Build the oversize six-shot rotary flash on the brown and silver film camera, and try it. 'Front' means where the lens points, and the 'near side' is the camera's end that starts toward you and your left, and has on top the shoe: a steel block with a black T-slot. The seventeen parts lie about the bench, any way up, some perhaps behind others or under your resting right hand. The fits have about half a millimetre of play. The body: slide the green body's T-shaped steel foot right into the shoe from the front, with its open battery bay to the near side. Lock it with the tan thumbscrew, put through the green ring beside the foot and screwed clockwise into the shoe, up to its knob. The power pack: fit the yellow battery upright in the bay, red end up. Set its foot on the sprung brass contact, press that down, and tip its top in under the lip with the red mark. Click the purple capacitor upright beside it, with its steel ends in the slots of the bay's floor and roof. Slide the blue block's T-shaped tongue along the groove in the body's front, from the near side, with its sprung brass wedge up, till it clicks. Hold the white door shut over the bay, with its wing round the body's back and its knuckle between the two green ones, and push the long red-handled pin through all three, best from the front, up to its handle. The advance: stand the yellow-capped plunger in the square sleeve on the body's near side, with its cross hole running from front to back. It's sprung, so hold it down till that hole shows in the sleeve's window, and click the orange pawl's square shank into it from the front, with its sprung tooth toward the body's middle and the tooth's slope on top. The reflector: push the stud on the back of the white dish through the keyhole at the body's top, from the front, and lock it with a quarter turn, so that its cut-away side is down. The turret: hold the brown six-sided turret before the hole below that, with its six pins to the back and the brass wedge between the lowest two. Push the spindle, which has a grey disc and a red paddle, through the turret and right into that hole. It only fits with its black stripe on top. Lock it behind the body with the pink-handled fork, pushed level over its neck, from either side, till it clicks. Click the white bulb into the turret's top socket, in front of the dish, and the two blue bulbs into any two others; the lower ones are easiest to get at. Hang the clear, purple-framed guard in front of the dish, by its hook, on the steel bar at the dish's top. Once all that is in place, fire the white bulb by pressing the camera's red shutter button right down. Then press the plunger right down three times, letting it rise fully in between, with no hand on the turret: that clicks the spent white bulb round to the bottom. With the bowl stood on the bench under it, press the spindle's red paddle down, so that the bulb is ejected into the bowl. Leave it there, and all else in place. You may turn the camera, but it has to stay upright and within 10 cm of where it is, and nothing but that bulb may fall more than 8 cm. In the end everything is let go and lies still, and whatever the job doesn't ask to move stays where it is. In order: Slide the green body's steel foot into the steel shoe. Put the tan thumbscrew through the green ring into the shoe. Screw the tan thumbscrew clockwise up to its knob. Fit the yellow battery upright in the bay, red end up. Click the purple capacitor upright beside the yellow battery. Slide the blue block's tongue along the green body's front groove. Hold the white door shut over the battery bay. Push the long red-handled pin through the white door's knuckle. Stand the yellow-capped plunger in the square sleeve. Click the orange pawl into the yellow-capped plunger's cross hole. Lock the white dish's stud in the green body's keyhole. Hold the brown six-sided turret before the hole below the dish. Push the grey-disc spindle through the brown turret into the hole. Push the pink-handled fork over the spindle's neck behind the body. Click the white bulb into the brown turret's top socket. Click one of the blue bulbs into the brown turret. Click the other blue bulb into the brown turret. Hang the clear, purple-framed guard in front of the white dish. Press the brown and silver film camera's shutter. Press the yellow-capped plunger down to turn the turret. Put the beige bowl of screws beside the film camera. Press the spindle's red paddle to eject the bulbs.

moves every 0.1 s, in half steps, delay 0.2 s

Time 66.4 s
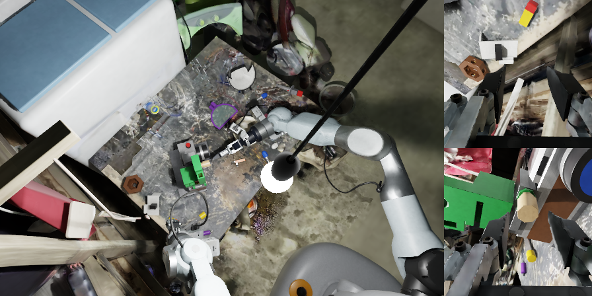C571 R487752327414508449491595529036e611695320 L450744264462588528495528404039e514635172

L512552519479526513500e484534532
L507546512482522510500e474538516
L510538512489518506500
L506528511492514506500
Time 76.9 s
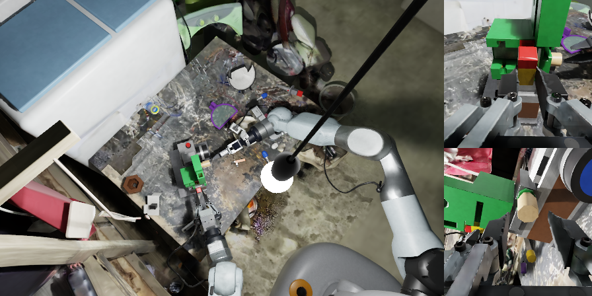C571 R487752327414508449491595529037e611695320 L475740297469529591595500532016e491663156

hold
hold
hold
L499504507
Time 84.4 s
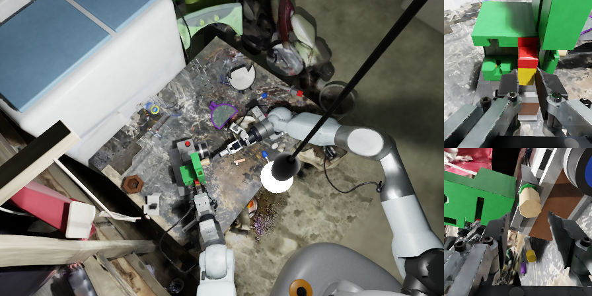C571 R487752327414508449491595529037e611695320 L473745304475548584596500528016e493662163

L500500500500500500490
L500500500500500500490
L500496494
L500494494
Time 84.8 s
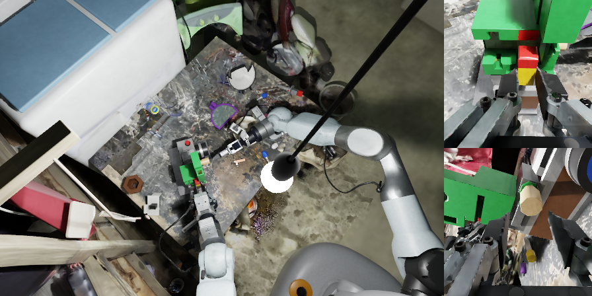C571 R487752327414508449491595529037e611695320 L473746303475550583596500529016e493661163

L501498496
hold
hold
hold
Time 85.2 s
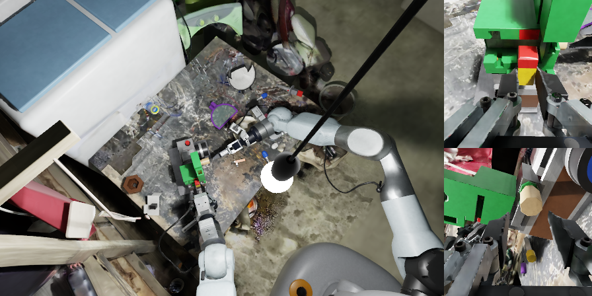C571 R487752327414508449491595529037e611695320 L473745302475550583596500529016e494659161

L494480495
L488460489497498500490
L483446492
L483444498
L482450505
L481450512
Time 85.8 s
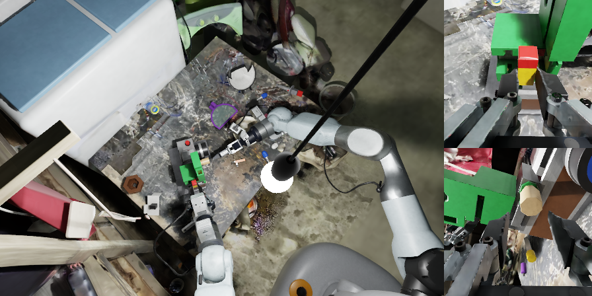C571 R487752327414508449491595529037e611695320 L470736301474551582595500530016e495656159

L486468520
L491488522
L495504520
L496506516
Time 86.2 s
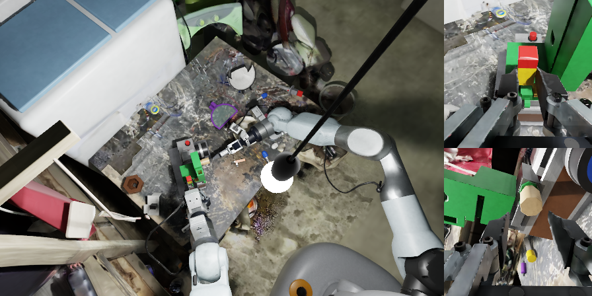C571 R487752327414508449491595529037e611695320 L468731304474550582595501530016e496654159

L496502516
L496502516e495516509
L500502511e492518503
L499504504
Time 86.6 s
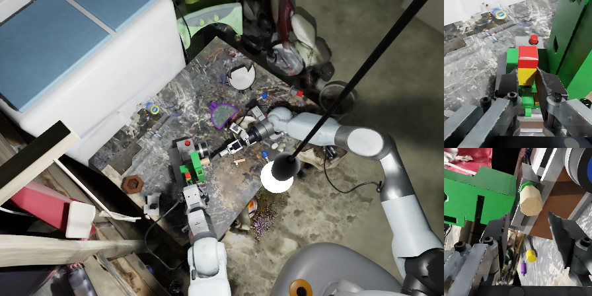C571 R487752327414508449491595529037e611695320 L467731307474550582595501530016e495656162

L499506501
L500506500
hold
hold
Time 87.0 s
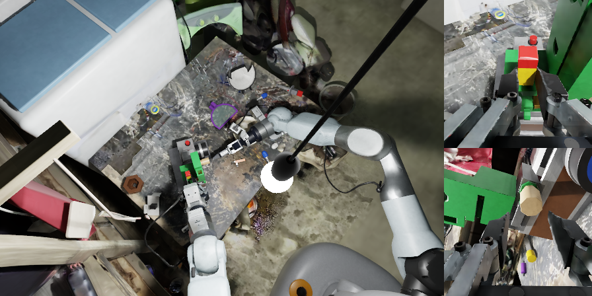C571 R487752327414508449491595529037e611695320 L467732307474550582595500530016e495657162

hold
L500502500500500500514
L500502500500500500508
L500502500500500500506
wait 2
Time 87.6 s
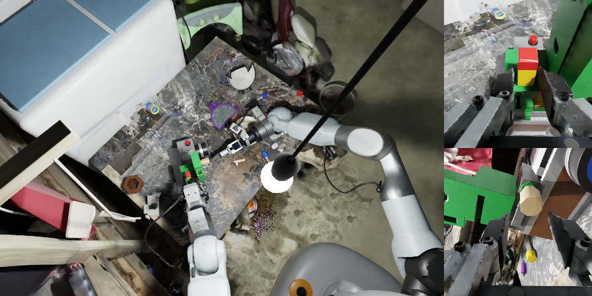C571 R487752327414508449491595529037e611695320 L467732307474550582595500530023e494658162

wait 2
L500496500
L500492500
L500490500
L501488501
L501492501
L500496500
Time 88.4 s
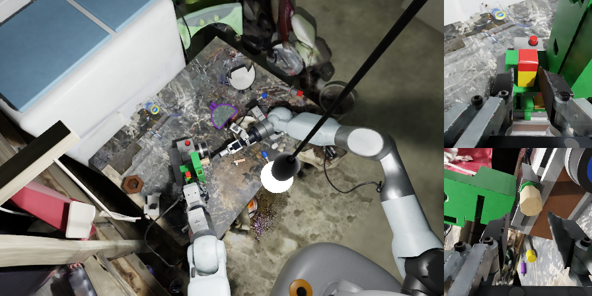C571 R487752327414508449491595529037e611695320 L467731307474550582595500530023e495657162

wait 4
L500496500
L501496501
L501496501500500500477
L500498500500500500477
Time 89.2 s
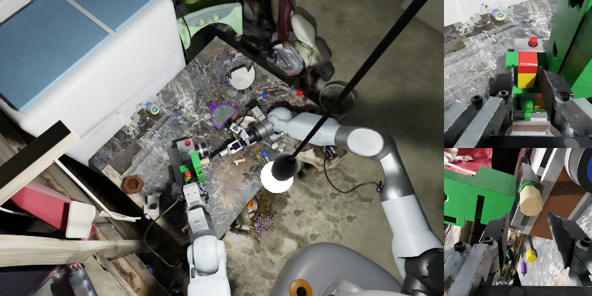C571 R487752327414508449491595529037e611695320 L467731307474550582595500530023e495657162

L500498500500500500485
L501498501500500500485
L501498501500500500485
L501492501
L500486500
L500488503
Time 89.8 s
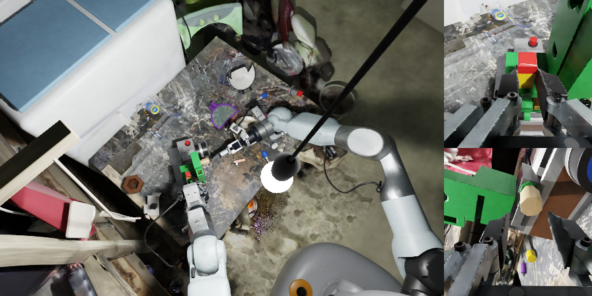C571 R487752327414508449491595529037e611695320 L467730307474551582595500530016e495657162

L500494503
hold
hold
L507496484496500499490
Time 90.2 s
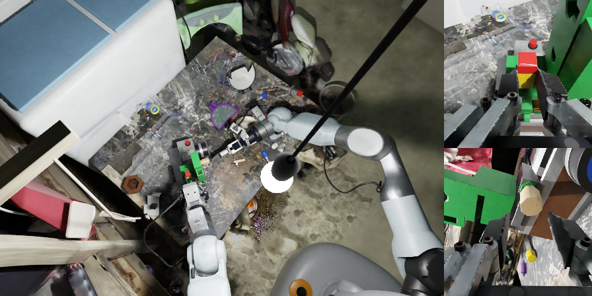C571 R487752327414508449491595529037e611695320 L467729307474551582595500530016e495656160

L513496468494500497490
L513502466503500500490
L516518468509500503490
L519538477513500504490
L522546488514502505490
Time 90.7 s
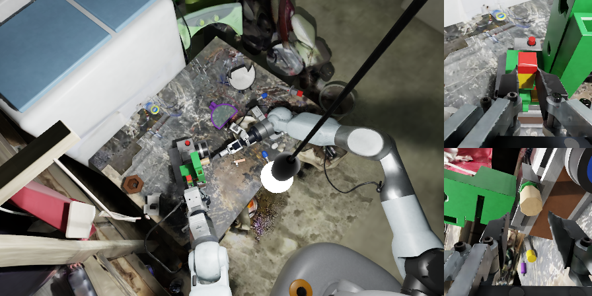C571 R487752327414508449491595529037e611695320 L469728302473549583595500530016e494656157

L515538492507502501490
L511530497506500500490
L506518503510498504490
L511530500509500503490
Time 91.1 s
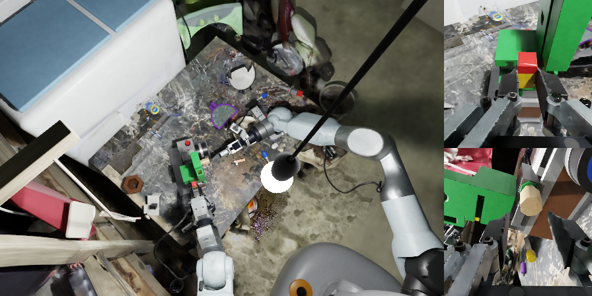C571 R487752327414508449491595529037e611695320 L471734301473541587595500530016e492660155

L511524500
L504516504503500500490
L503510511
L503512511504500501490
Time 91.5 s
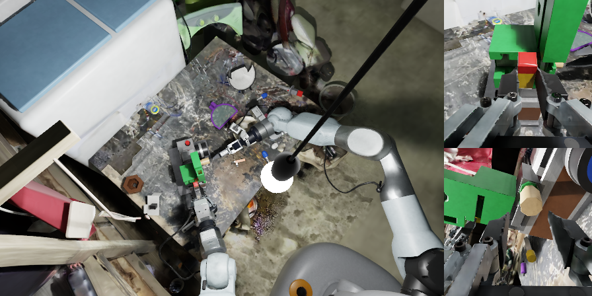C571 R487752327414508449491595529037e611695320 L473738301472537589595500530016e491664156

L502506513
L500510511504500501490
L500506508
L500504503
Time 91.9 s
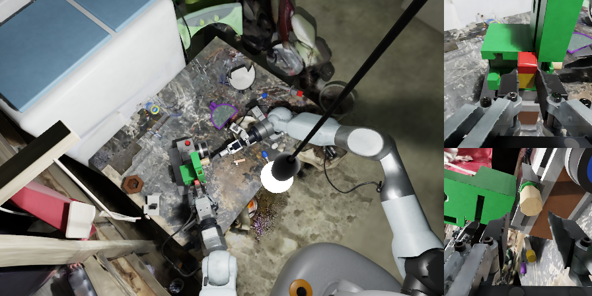C571 R487752327414508449491595529037e611695320 L473739304472534590595500530016e491665158

hold
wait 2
L500506503
L500512503500500503490
L500516503
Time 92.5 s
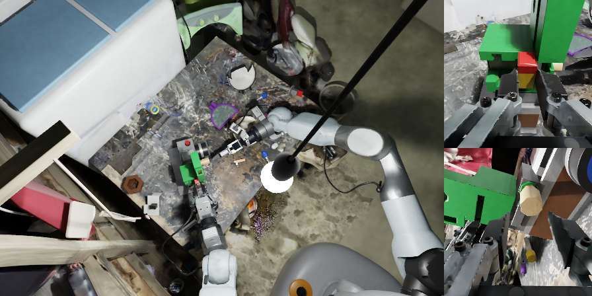C571 R487752327414508449491595529037e611695320 L473740304472533590595500530016e490667159

L500516500
L496516499
L497520500
L497522500489500498490
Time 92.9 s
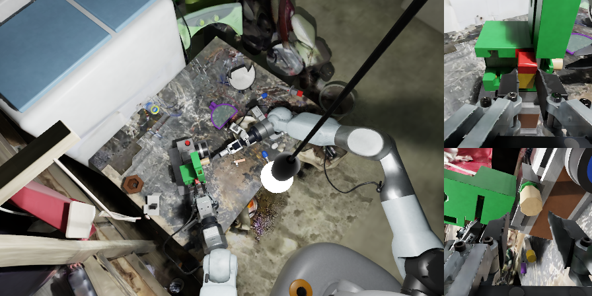C571 R487752327414508449491595529037e611695320 L473741305472532590596501530016e490667161

L499520501480500495490
L499504504480500495490
L499500504479500494490
L500500503487500496490
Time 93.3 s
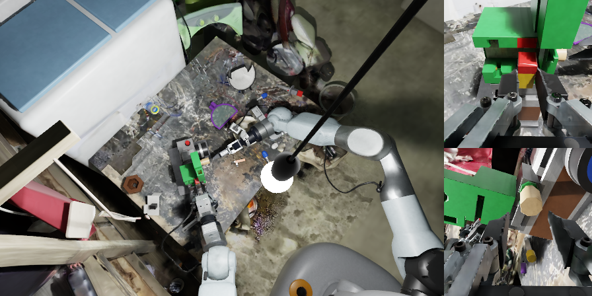C571 R487752327414508449491595529037e611695320 L473744305473542586595501530016e491665162

hold
L500504500
L500504500
L500504497
